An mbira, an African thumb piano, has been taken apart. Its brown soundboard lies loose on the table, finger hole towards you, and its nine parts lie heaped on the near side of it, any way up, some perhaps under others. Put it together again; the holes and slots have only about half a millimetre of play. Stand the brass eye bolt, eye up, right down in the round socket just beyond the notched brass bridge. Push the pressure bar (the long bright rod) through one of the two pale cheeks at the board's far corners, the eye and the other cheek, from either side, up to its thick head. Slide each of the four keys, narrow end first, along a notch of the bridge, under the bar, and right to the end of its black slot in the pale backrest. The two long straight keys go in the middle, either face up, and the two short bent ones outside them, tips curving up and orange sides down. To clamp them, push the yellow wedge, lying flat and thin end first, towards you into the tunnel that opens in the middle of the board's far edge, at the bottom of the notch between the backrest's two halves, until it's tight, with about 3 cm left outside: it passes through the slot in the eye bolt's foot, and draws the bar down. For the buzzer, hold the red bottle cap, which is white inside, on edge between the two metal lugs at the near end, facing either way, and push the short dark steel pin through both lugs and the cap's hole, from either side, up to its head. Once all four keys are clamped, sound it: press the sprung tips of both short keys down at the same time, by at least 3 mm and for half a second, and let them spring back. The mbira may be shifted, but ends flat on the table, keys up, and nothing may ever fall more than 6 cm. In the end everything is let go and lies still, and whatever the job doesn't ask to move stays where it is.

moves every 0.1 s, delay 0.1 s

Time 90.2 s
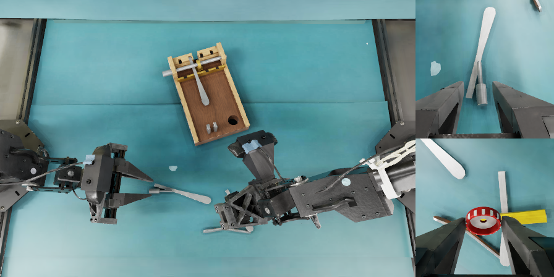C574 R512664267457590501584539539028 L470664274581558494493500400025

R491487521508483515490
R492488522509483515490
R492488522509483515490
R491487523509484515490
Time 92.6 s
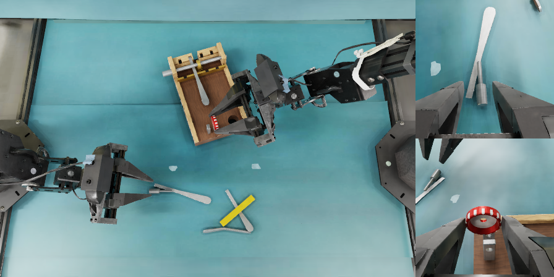C574 R502654307409529471471502596028 L470664274581558494493500400025

R496499501500500503490
R496496500
R496494501499500503490
R496494500
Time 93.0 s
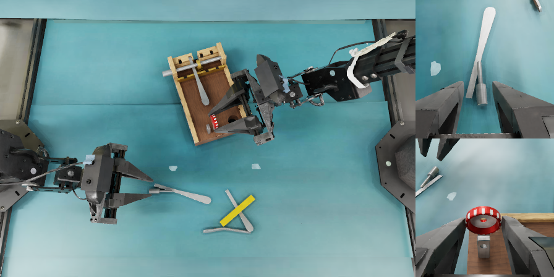C574 R501655307409529472471501596028 L470664274581558494493500400025

R496495500
R496494500
R497495500
R498497501
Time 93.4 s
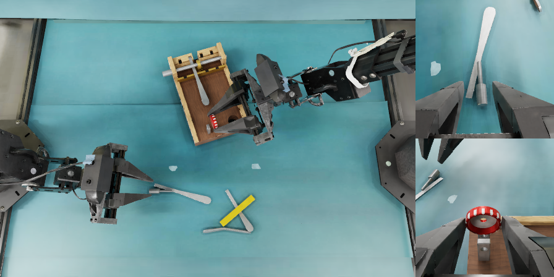C574 R501654307408528471470501595028 L470664274581558494493500400025

R499498500
hold
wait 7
L503503499500498499500
L505506497500496499500
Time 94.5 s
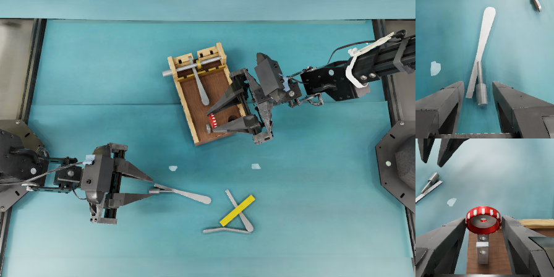C574 R501654308408527471470501595028 L470665274581558495494500400025

L505508497500495499500
L505509497500495499500
L505510498500497498500
L504509498
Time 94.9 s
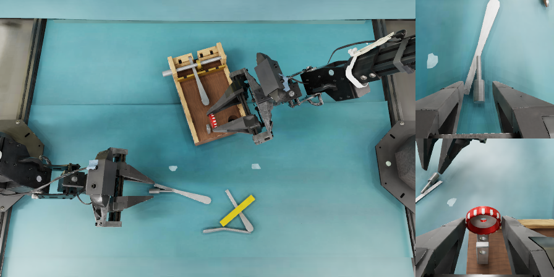C574 R501654308408527471470501595028 L470669274581558499499500400025

L504506499
L504504499
L503505499
L501503499500500500500
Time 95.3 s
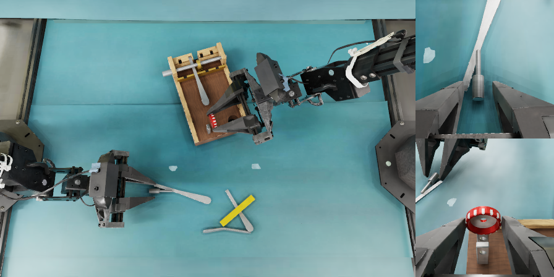C574 R501654308408527471470501595028 L470672274582558500500500400025

L498502501
L498501501
hold
hold
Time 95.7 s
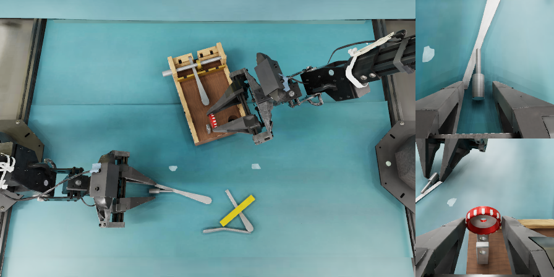C574 R501654308408527471470501595028 L470672274582557500500500400025

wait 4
L499502500
L499503500
L500503500
L499503500
L499503500
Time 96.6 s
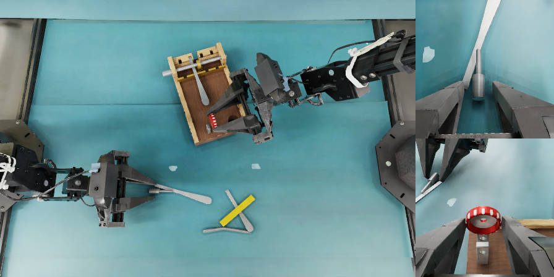C574 R501654308408527471470501595028 L470672274582557500500500400025

L499503500
L499503500
L499503500
L499503500
L499503500
L499503500500500502476
L499503500500500502476
L499502500500500502488
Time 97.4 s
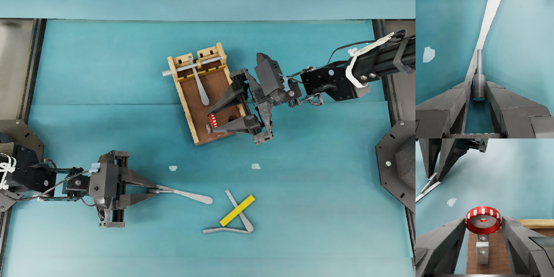C574 R501654308408527471470501595028 L470672274582557500500500400010

L499502500500500501491
L498503500500500501491
L499503500500500501491
L499503500
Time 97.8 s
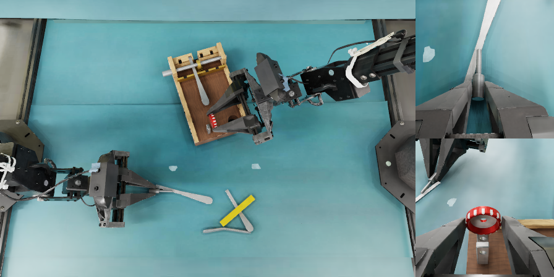C574 R501654308408527471470501595028 L470672274582557500500500400010

L499502500
L499502500
L499503500
L499503500
L499503500
L499502500
L499502500
L499503500
L499503500
L500492501499500498491
L500482502498499496491
L508471516500494494491
L517463529502489494491
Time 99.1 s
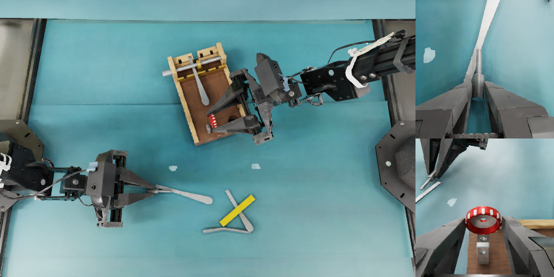C574 R501654307408527471470501595028 L470670274583556500500499400010

L522467537502486496491
L524471538501486497491
L522476533500488498491
L523476533500488498491
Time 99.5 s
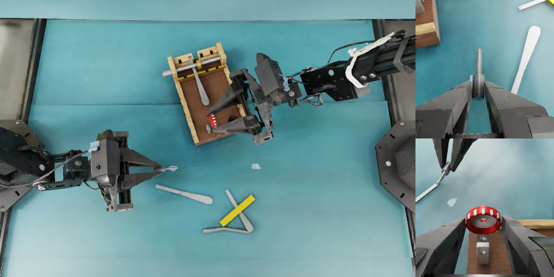C574 R501654307408527471470501595028 L475662285583554513514502401010

L523477532499489498491
L522477530499490497491
L517481523499493497491
L516484518499494498491
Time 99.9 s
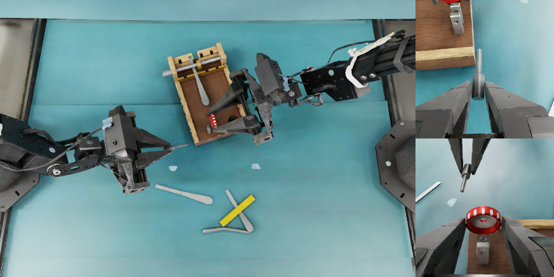C574 R501654307408527471470501595028 L480657295580556522525502403010

L517486516499495499491
L517487514499496499491
L515489513500497498491
L513491511500497498491
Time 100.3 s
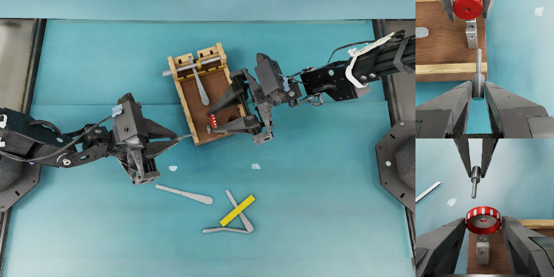C574 R501654307408527471470501595028 L483655299578557525530501404010

L512491511500497499491
L510492508
L510493507
L511496507
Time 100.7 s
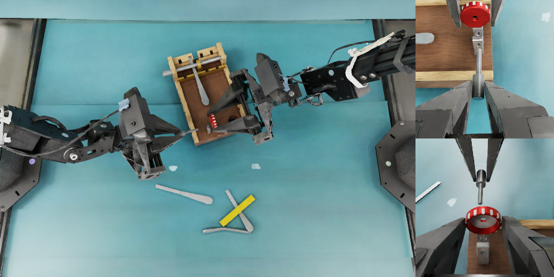C574 R501654307408527471470501595028 L485655301577558526532501405010

L512496506
L510495506
L508493505501499497491
L507492505500499497491
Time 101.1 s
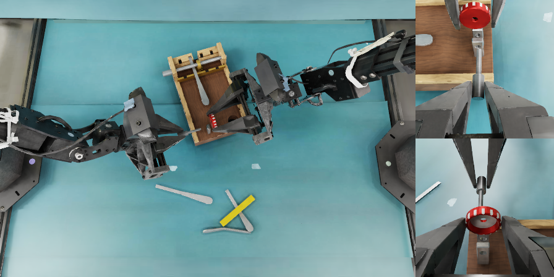C574 R501654307408527471470501595028 L487656302577558526531501405010

L507491504500499497491
L507492505501499497491
L507492504501499497491
L505493503
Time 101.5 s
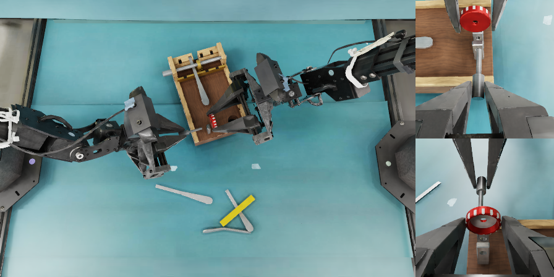C574 R501654307408527471470501595028 L487655302577557526532501405010

L503495502
L501497501
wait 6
R500502500501501499490
R499504499502501498490
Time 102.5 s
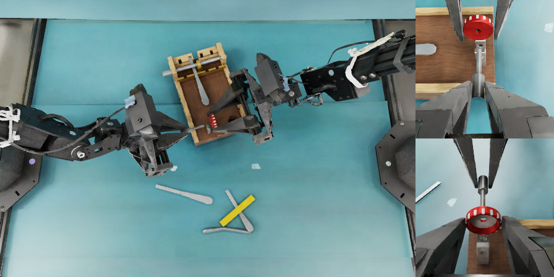C574 R501654308408527471471501596028 L488654303578556527532501405010

R499503499
hold
hold
hold
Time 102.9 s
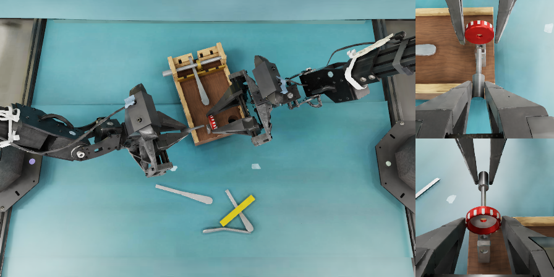C574 R500655307408529472471501596028 L488654303578556527532501405010

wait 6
R500500500 L499503499
R499502500 L497506499500500501491
R499504500 L496508498
R500507500 L495511498
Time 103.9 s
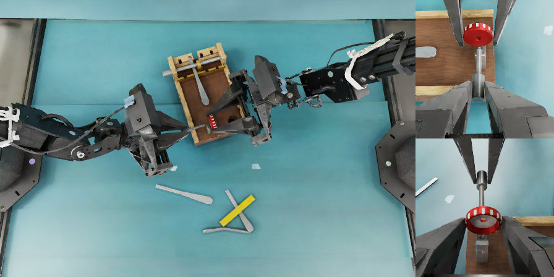C574 R500655308408529473471500596028 L489654303579555527532501405010

R500510499 L495514497
R500509499 L495514498500500503491
R500510499 L495514497500500503491
R500510499 L495515497500501503491
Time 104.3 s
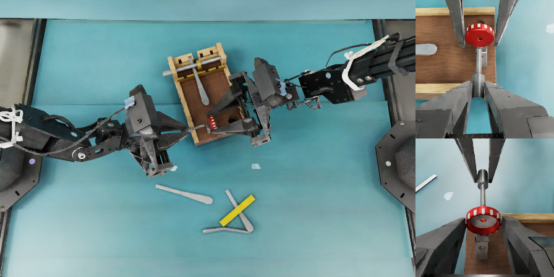C574 R500657308408528473471500596028 L488655303579555528533501406010

R500511499 L495515497
R500511499 L495515497
R499511499 L495515498
R500509499 L496513498
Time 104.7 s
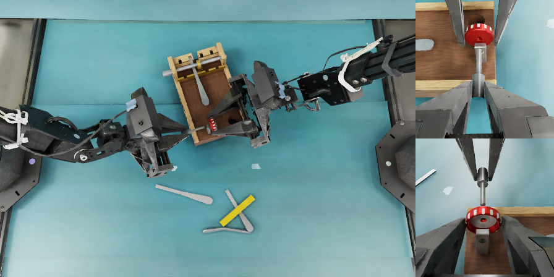C574 R500660307408529473471500596028 L488658303578556528532501405010

R499507500 L495513498500499502491
R499507499 L496511498
R498506500 L496511498
R499505500 L495511496
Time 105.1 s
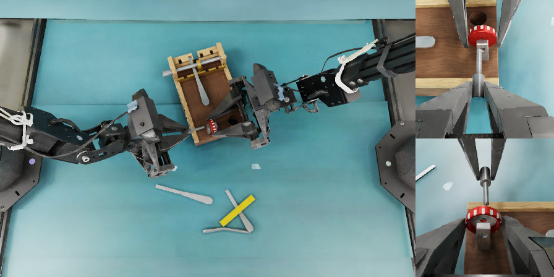C574 R500661307408529473471500596028 L488659303578555529533502406010

R499504499 L497508496
R499503499 L498506497499500501491
R499502499 L498506497
R500503499 L497507497
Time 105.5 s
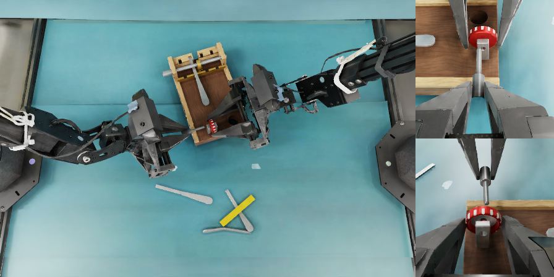C574 R500662307408529473472500596028 L488659303578555529534501406010

R500503499 L497507497
R500503499 L497507497
R499502499 L497507497
L497506497
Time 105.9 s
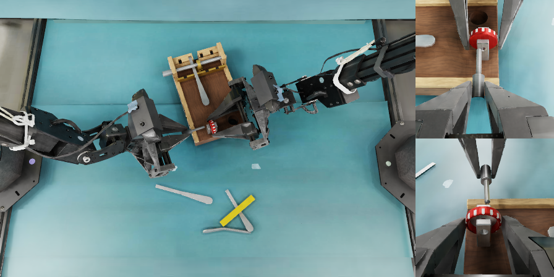C574 R500663307408529473471500596028 L488660303578555529534501406010

L497505497
L498504498
L498503498
L499501499
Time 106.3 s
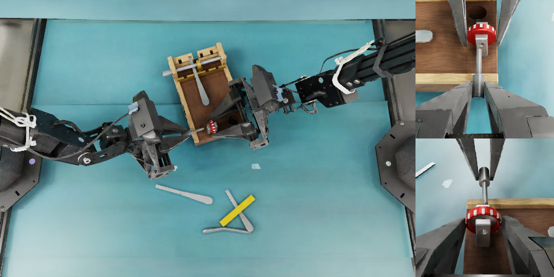C574 R500663307408529472471500596028 L488661303578556529534501406010

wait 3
L503500500
L506500501
L507499501
L507497501
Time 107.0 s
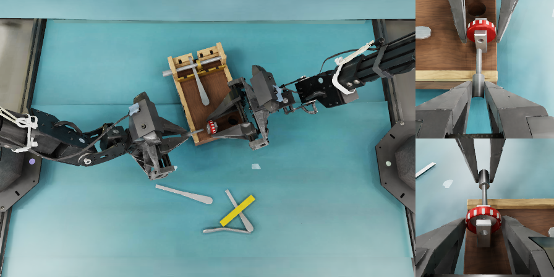C574 R500663307408529472471500596028 L488662303577557528534501406010

L505497501
L504497502
L505496502
L505496502
L503497502
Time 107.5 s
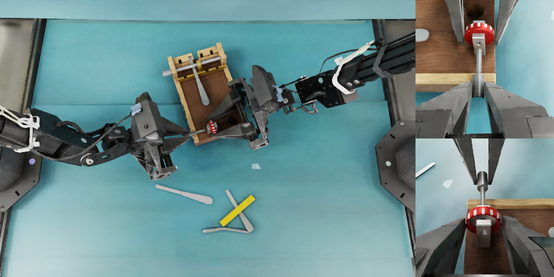C574 R500663307408529472471500596028 L489661303577557528534501406010

L501499501
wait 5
L501500502
L503500503
L504500504
L504500503
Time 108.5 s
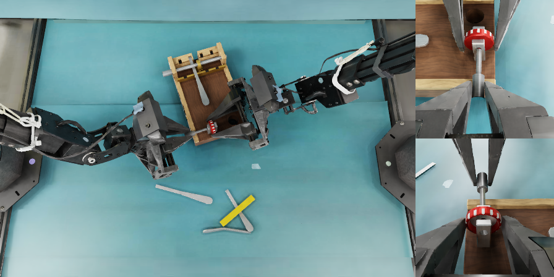C574 R500663307408529472471500596028 L490661303578556528534501406010

L504500502
L504500501
L504500501
L504500501
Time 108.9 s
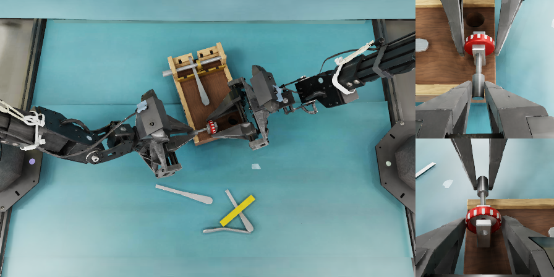C574 R500663307408529472471500596028 L492661304578556528534501406010

L504500502
L505500503
L505499503
L505499503
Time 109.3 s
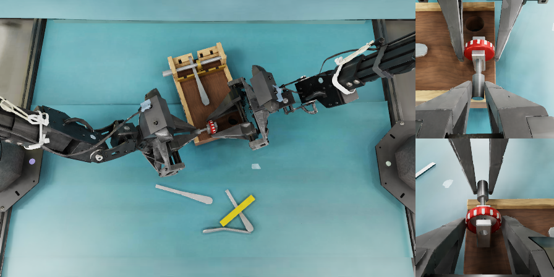C574 R500663307408529472471500596028 L493661304578556528534501406010

L506499502
L507499502
L507498503
L507498503
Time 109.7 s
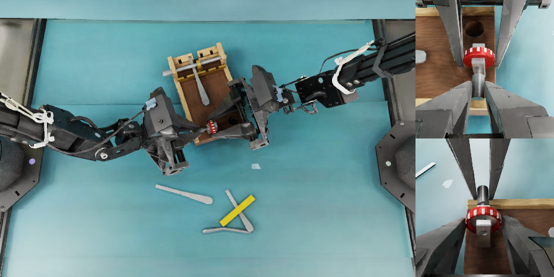C574 R500663307408529472471500596028 L495661305577557528534501406010

L508497503
L507498502
L505498502
L504498502
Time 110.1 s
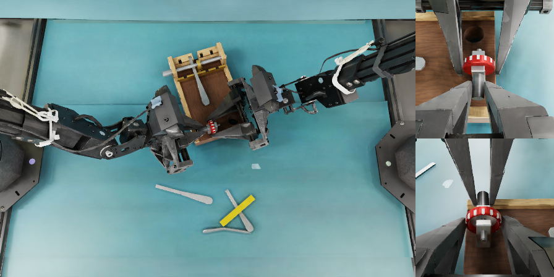C574 R500663307408529472471500596028 L497661305577557528534501406010

L500500500
L500500500
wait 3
R500501500
hold
hold
R500500500500500500518 L500499501500500500515
R500500500500500500518 L500499501500500500515
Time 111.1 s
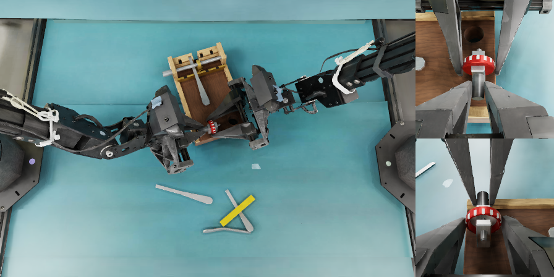C574 R500663307408529472471500596029 L497661305577557528534501406011

R500501500500500500515 L500499501500500500512
hold
hold
hold
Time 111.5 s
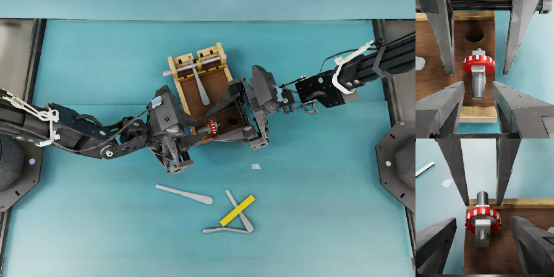C574 R500663307408529472471500596044 L497661305577557528534501406024

hold
R505496502 L498493499
R509492502 L496487498
R514482503500501501500 L491480500500499498500
R518475504501502502500 L486477501500499496500
R511475498505505497500 L479486513507501494500
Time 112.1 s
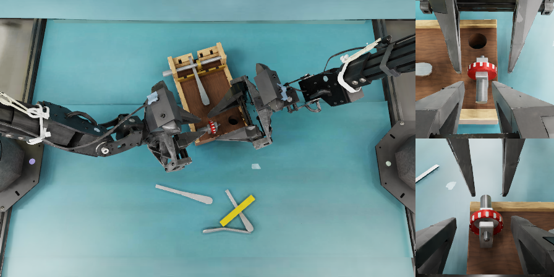C574 R502659307408528472470499596044 L496656306578555529534501406024

R505479490508508492500 L475496525514501493500
R501486487506506492500 L480501523513501495500
R498494483504505491500 L480506524510501496500
R496499485504506489500 L478510526509501496500
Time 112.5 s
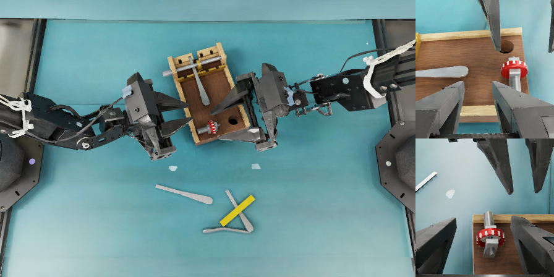C574 R503652305409536481477492597044 L490653313583544534534510406024

R493498482504507487500 L475513533510501495500
R493496486503504492500 L481511522506501497500
R492496488502505493478 L481511521503501497537
R490496489502506491478 L479513523501501495537
